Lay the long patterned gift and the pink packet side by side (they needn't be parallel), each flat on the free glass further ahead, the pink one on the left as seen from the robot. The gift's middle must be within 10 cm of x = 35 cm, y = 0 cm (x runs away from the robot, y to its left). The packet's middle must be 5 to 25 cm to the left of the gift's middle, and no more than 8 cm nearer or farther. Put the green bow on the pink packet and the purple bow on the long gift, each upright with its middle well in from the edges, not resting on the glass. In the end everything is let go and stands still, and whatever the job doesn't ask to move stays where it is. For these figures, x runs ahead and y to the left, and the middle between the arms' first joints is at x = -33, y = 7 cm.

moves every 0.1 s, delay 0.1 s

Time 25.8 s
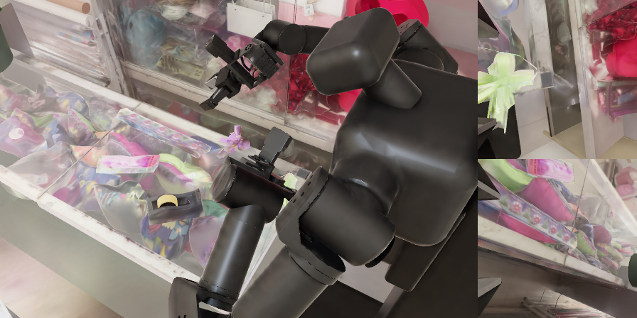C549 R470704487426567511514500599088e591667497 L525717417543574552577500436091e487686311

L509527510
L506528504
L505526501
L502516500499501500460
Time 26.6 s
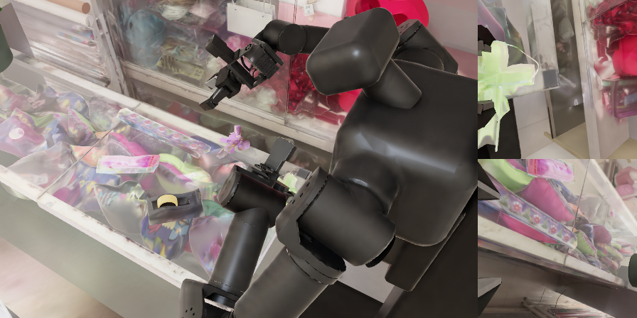C549 R470704487426567511514499599088e591667497 L527728420543574551576500435049e490689313

L500501500500500500460
L500500500500500500460
L500500500500500500460
L496491500
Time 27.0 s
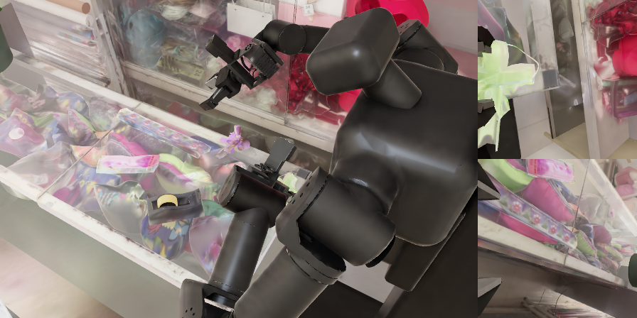C549 R470704487426567511514499599088e591667497 L527728420543574551576500435049e489688313

L493482501
L489471504
L487466505
L491477505
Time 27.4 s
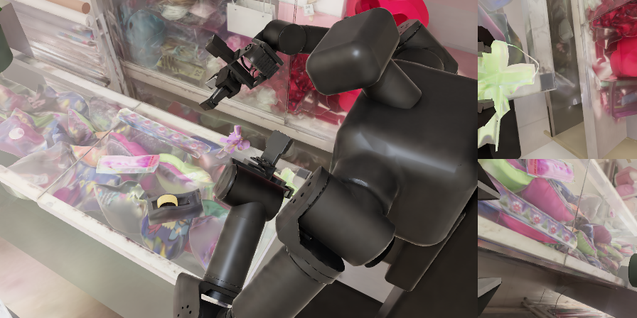C549 R470704487426567511514499599088e591667497 L524719420544575550576499436049e487687314

L496491504
hold
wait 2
L491499503500498500490
L481499505500496500490
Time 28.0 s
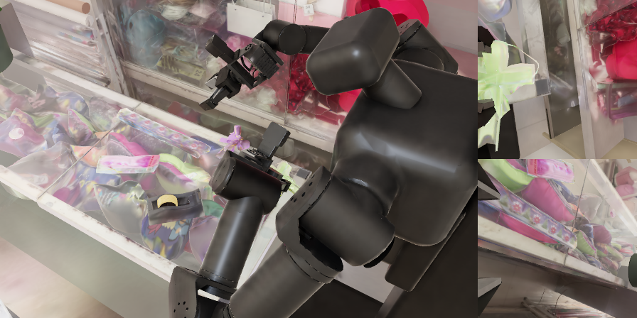C549 R470704487426567511514499599088e591667497 L522717421543574552577500436049e486686316

L471499508500493500490
L466499509500492500490
L465500509500491500490
L466499509500492500490
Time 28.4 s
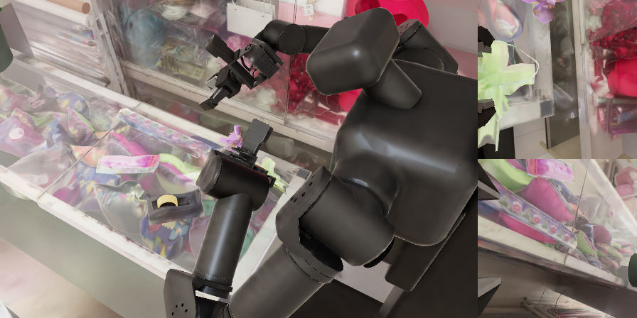C549 R470704487426567511514499599088e591667497 L509717425537574556583500444049e485686316

L466499509500492500490
L465499509500492500490
L465499509500492500490
L465498510501491500490
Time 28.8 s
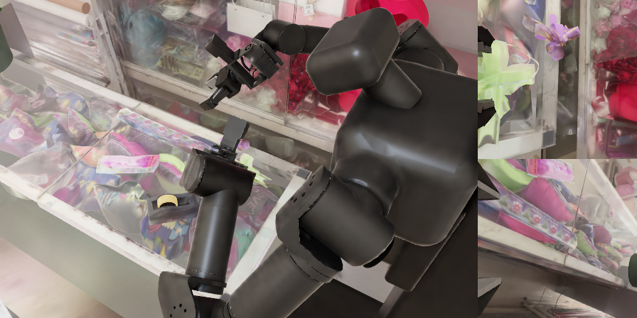C549 R470704487426567511514499599088e591667497 L496717428531575559589500454049e485686318

L465498510501491500490
L465498510500492500490
L465498510500492500490
L465498510500492500490
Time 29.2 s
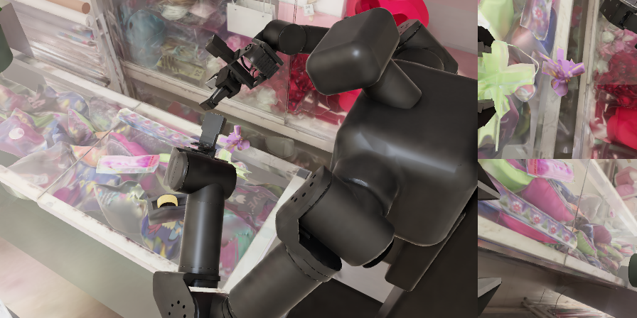C549 R470704487426567511514499599088e591667497 L482717432524574562594500465049e483685321

L465499509500492500490
L465498509501491500490
L464497510501491501490
L465498510500492501490
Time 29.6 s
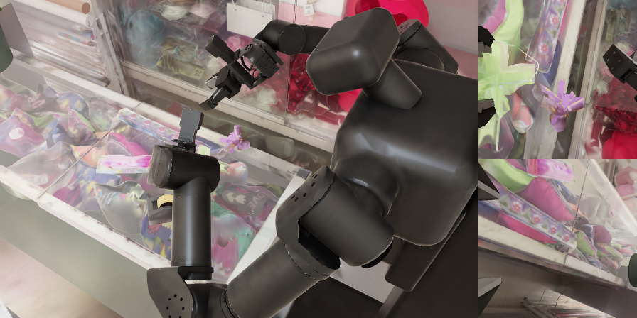C549 R470704487426567511514499599088e591667497 L469717436517574565597499476049e482685325

L464498510500492500490
L464497509500491500490
L463497509501491501490
L464497510501492501490
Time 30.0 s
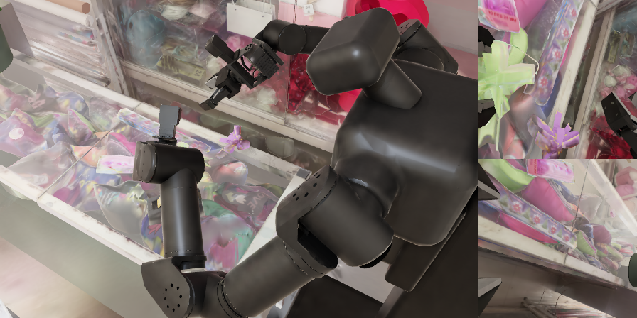C549 R470704487426567511514499599088e591667497 L455716439509574566599500487049e480683330

L464498509500492500490
L464497510500492500490
L464497510500491501490
L465497510500491501490
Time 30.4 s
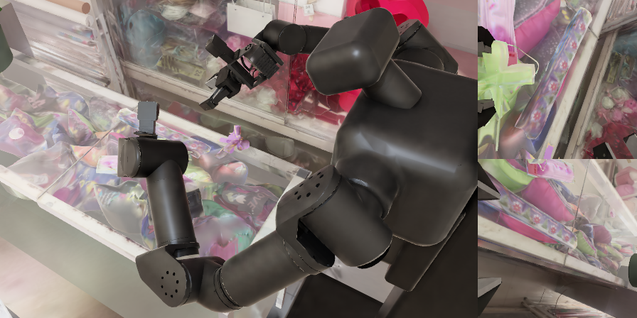C549 R470704487426567511514499599088e591667497 L441716443501575567600500498049e478681337

L465497510501492501490
L464497509501492501490
L464499509500491500490
L465500509500491500490
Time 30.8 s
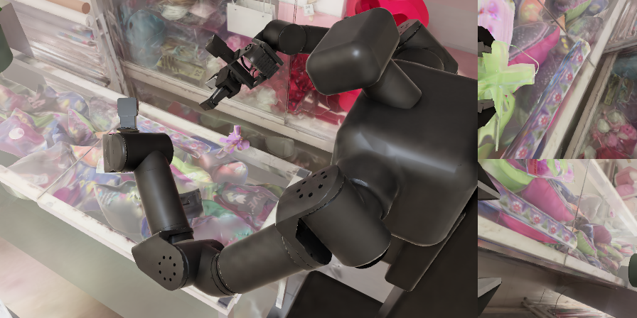C549 R470704487426567511514499599088e591667497 L427716446493574566599500510049e477678344

L472508508500493500490
L479516506500495500490
L489520503
L495519500
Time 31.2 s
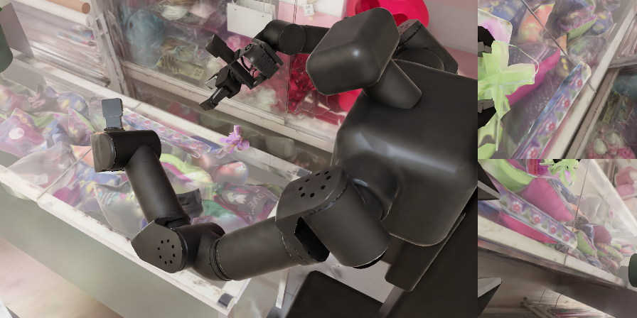C549 R470704487426567511514499599088e591667497 L419721449489574566599500517049e477676349

L499512499500500501532e499500497
L500507499500500500532e498499496
L498501498499500500528
L498499499500500500510
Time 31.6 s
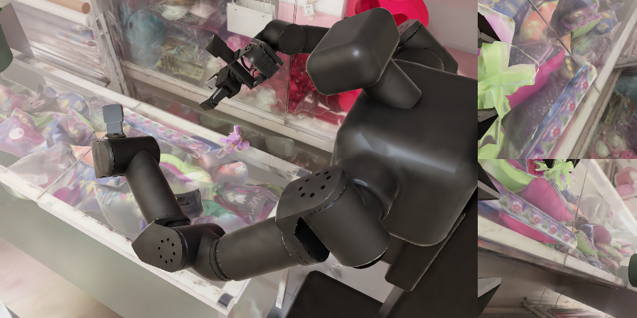C549 R470704487426567511514499599088e591667497 L419724449489574566599500517078e477676349

hold
hold
hold
hold
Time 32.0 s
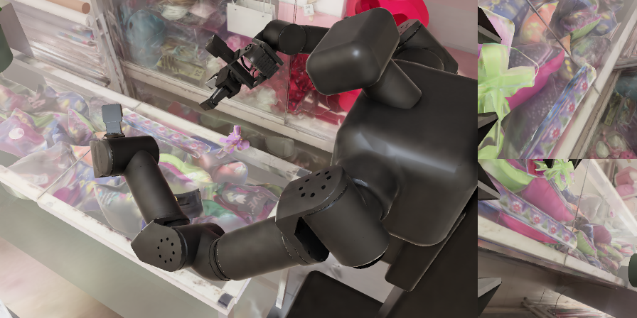C549 R470704487426567511514499599088e591667497 L419724449489574566599500517080e476676349

L500491498
L501482497
L500470493
L500464489
L500465485
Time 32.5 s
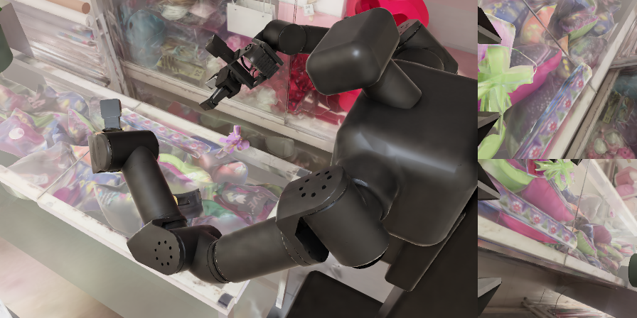C549 R470704487426567511514499599088e591667497 L420715446490575566599499517080e475675346

L501468483
L500481489
L498492496
hold
